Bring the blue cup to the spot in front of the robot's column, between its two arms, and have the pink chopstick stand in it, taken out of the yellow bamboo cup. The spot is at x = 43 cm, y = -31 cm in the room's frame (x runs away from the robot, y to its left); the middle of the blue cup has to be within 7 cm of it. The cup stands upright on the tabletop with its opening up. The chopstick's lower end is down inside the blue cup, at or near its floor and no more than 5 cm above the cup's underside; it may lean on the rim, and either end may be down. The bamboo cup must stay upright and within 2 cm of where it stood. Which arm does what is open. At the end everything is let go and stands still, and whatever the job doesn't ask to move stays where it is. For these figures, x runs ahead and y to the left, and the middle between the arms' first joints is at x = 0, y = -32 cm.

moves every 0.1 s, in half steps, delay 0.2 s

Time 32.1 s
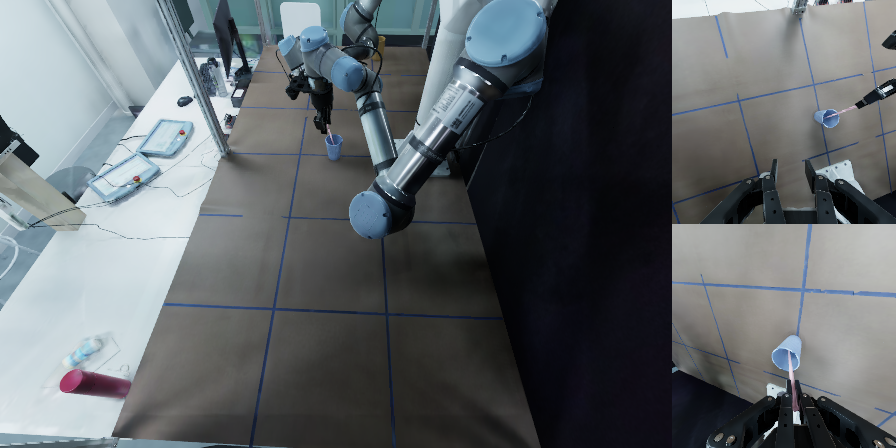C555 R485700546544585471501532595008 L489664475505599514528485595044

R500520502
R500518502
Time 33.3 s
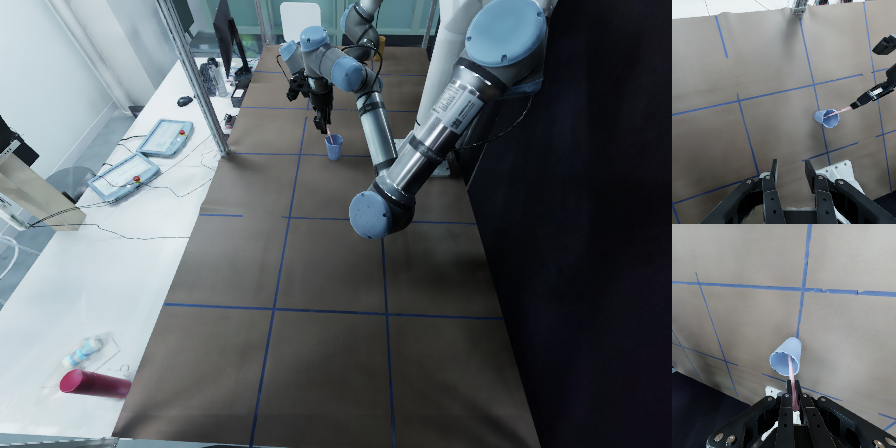C555 R486705545544585471501532595008 L489664475505599514528485595044

R500512502
R500512502
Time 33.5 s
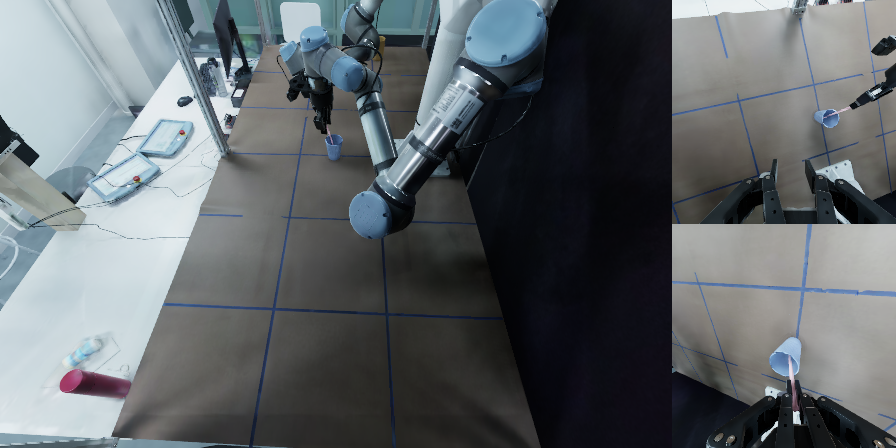C555 R486705545544585471501532595008 L489664475505599514528485595044

R500512502
R499510504
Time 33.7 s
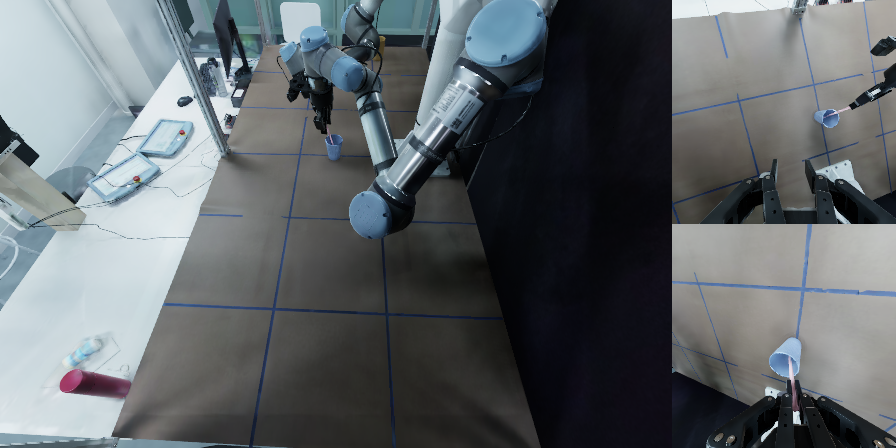C555 R486706545544585471501532595008 L489664475505599514528485595044

R499508504
R499506504
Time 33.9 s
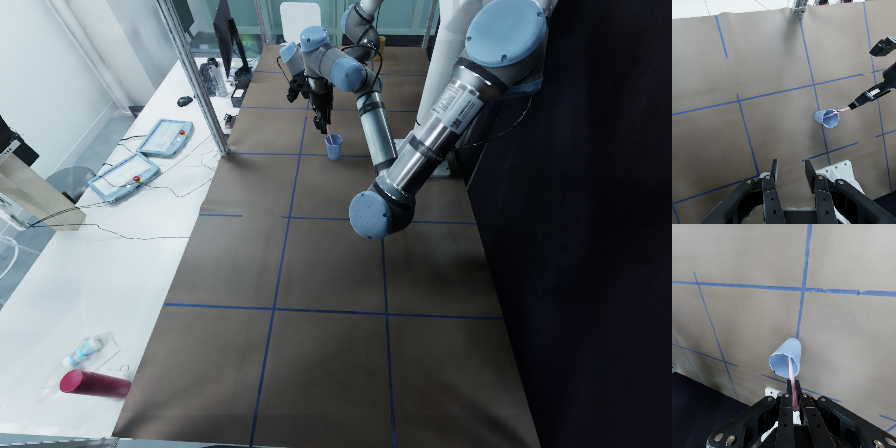C555 R486706545544585471501532595008 L489664475505599514528485595044

R499504504
R499504504
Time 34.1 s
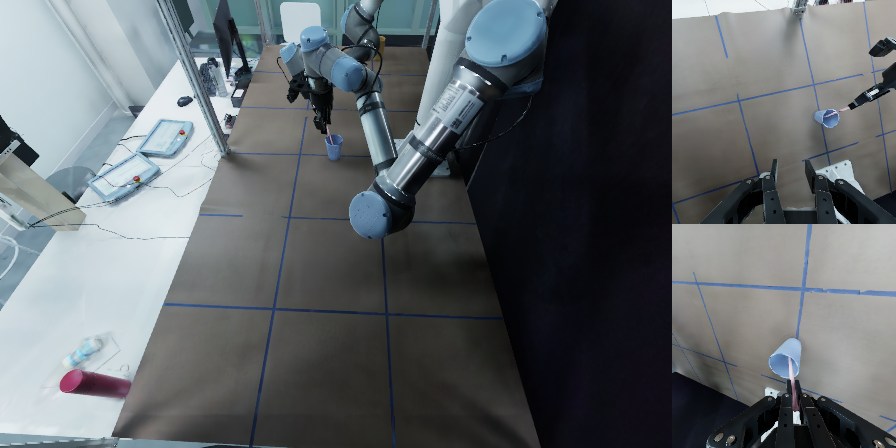C555 R486707545544585471501532595008 L489664475505599514528485595044

hold
hold
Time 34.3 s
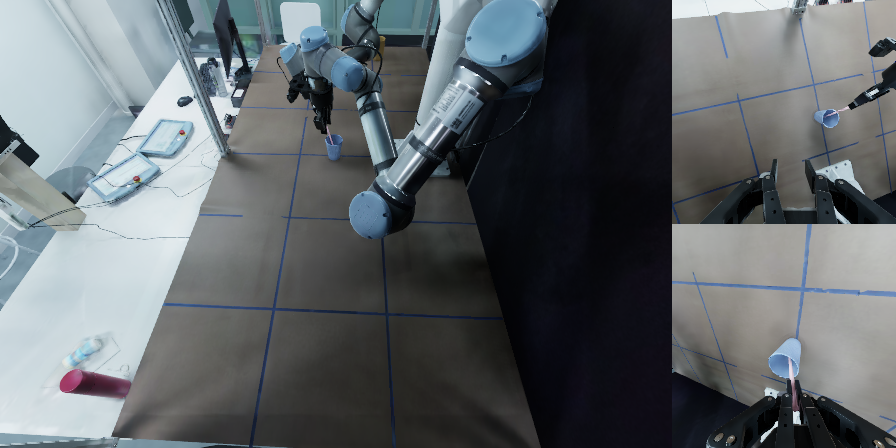C555 R486707545544585472501531595008 L489664475505599514528485595044

hold
hold
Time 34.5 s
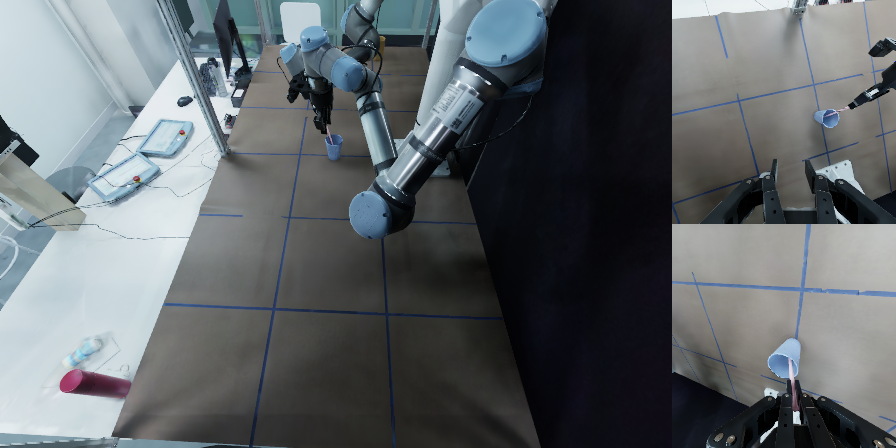C555 R486707545544585472501531595008 L489664475505599514528485595044

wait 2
R500498498500500500540
R500498498500500500540
